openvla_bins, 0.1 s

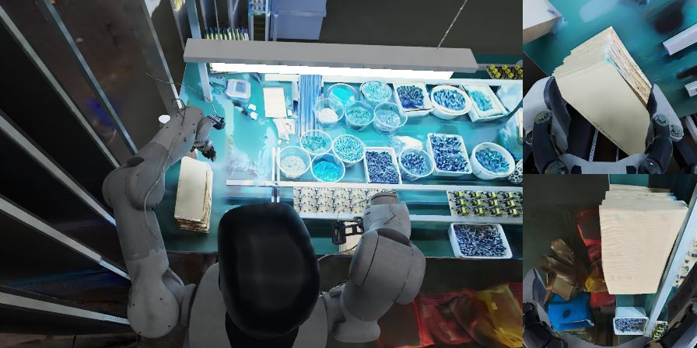R 342 229 1059, -1 49 87, 7 -87 49, 126. L -216 -78 1187, -1 33 94, 82 54 -18, 83. Camera 1198, 2 -50 -87

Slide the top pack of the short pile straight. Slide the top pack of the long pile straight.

128 128 128 128 128 128 255 129 129 126 128 127 128 249
